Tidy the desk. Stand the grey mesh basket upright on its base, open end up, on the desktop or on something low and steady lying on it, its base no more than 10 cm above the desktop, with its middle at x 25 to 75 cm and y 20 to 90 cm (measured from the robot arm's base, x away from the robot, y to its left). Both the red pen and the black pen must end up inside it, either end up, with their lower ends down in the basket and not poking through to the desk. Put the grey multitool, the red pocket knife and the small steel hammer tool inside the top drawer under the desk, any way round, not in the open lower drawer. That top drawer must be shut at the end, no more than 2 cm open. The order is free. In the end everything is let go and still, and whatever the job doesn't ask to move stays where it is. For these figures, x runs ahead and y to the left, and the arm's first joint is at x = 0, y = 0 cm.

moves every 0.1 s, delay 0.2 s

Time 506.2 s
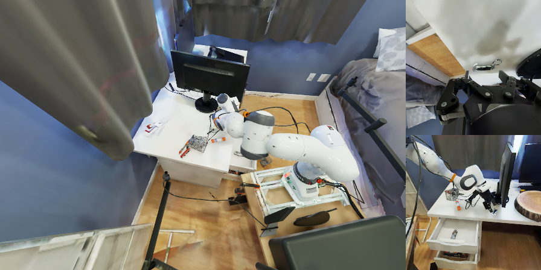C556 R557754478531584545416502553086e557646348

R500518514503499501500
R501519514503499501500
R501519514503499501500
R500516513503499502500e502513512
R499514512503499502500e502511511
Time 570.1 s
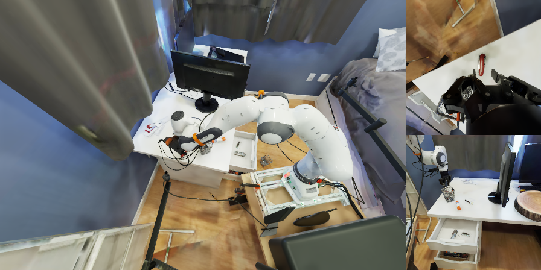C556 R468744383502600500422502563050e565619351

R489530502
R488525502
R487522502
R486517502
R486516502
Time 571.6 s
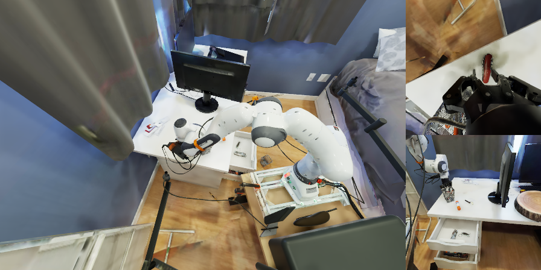C556 R470757384502600500422502563050e562626352

R488508501500502502462
R490505501500502502472
R492501501500501502481
R495500500500501501485
R498500500500500501485
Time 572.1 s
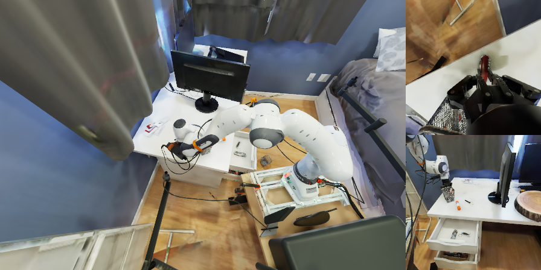C556 R467760384501600500423501564025e561629352

R500500500500500500485
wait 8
R501482500
R502464500500499500490
R507444500500492501490
R514428499500485500490
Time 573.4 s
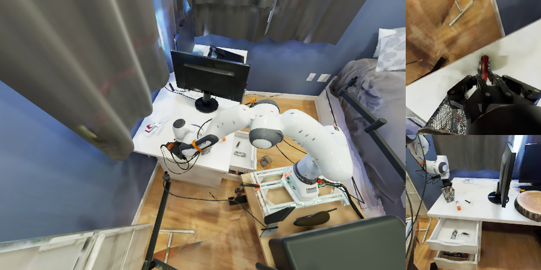C556 R465757384499600500423499564025e563626352

R525418498500478499490
R529436497500482498490
R535437497500479498490
R539439497500475498490
R543434497500472498490
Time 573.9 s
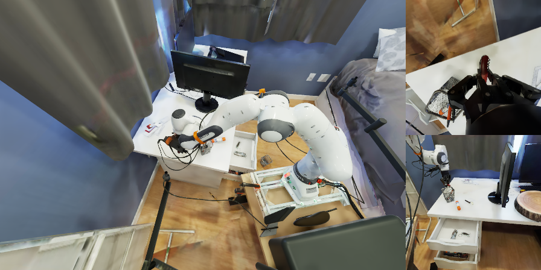C556 R466735385496600499412496548025e569613353

R551437497500470498490
R557442497501469499490
R565458497501470499490
R571472496501472498490
R563483496501477499490
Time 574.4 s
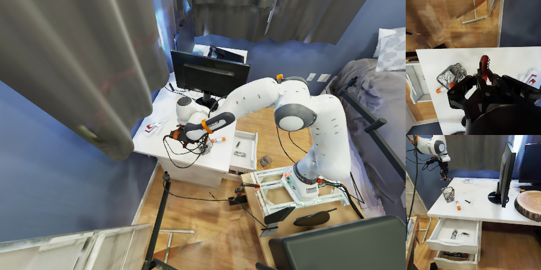C556 R475719385494600497402495520025e579600353

R562489496502478500490
R561491496502477501490
R557491496502479501490
R559490497501478501490
R561489497501478502490
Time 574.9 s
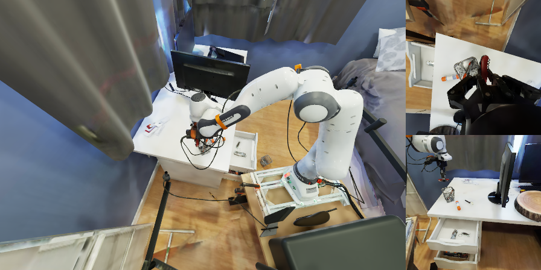C556 R494717385496600495400496491025e591589352

R557489497501480502490
R558490496501479502490
R559491495500478502490
R555492494500480502490
R556496495500480503490
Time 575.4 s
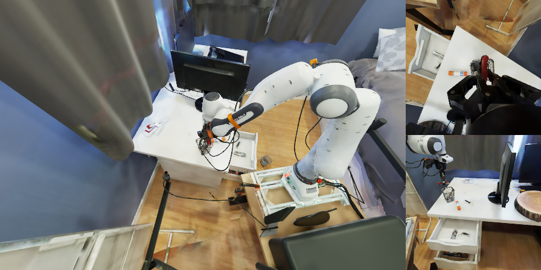C556 R509717385496600494405495469025e600583351

R556501496500480503490
R554503496500481503490
R553508496501481503490
R552512496501481503490
R552515495501481502490
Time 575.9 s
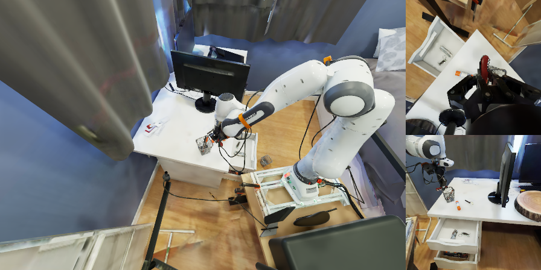C556 R525721385496600492415492449025e607579349

R552518496501481502490
R551519497501481502490
R550520498501481503490
R539513498501485502490
R538514498501486502490
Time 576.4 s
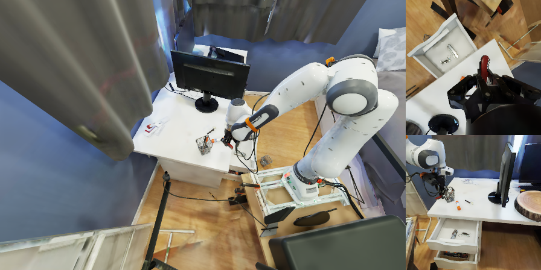C556 R541730384496599491428491431025e609579350

R538517498500485502490
R542522499500483503490
R536518499500486502490
R536521500501486502490
R537522499501484502490
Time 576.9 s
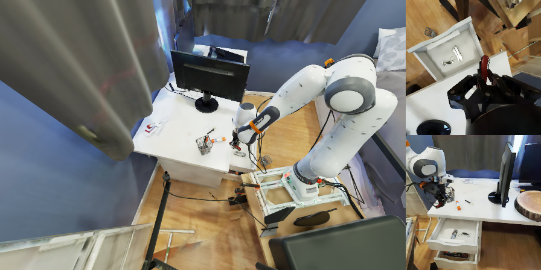C556 R554738384496599489441489420025e609579353

R540526499501483502490
R534520499500486501490
R530525499500487501490
R525530499501487501490
R524535499501487501490
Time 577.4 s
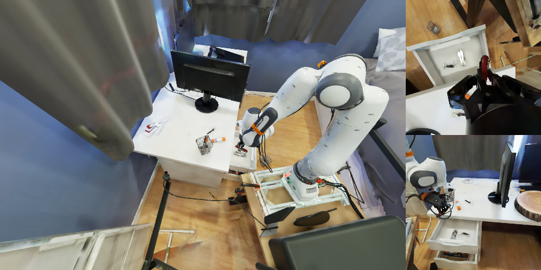C556 R565747384496599488455488412025e607583360

R519542498500488501490
R513546499500489501490
R507549500500490501490
R502538502500492501490
R500540504500492501490
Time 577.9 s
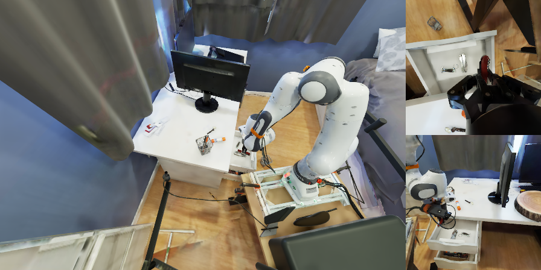C556 R570761382497599488465488407025e601592371

R501542506501491501490
R501546508501491501490
R503538507501492500490
R503537506501493500490
R502534506502493500490
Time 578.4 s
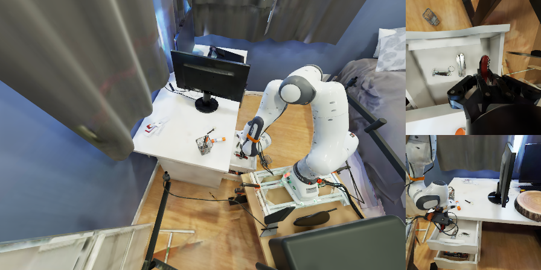C556 R569777382497599487470486406025e594608383

R502531506502493500490
R502527506502493500490
R502520506502493500490
R503516507502494500490
R503513507503495500490
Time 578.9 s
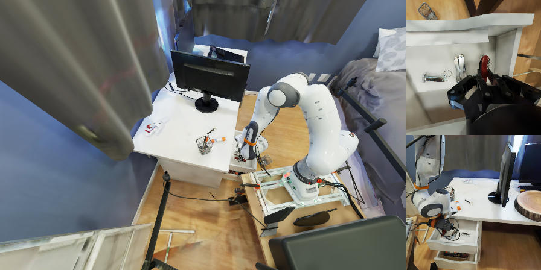C556 R569787382497599486472485405025e590618388

R504511506503495500490
R504510505503495500490
R504509505502495500490
R504509506502495500490
R504507506502495500490
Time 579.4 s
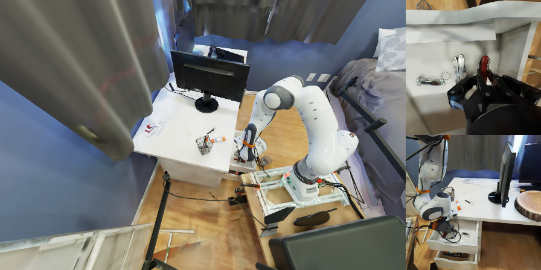C556 R569792382496599486473486405025e589623390

R504504506502495499490
R505502506502495499490
R505499506502495499490
R505498505502495500490
R505498505502495500490
